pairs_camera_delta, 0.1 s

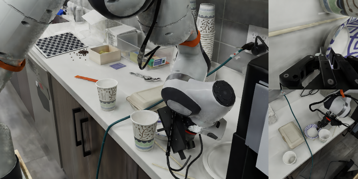R 140 163 1033, -23 46 86, -31 -87 38, 14. Camera 620, 0 -90 -44

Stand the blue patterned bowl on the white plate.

position x=+2 y=-1 z=-2 rotation rx=+6.0 ry=-1.3 rz=+2.6
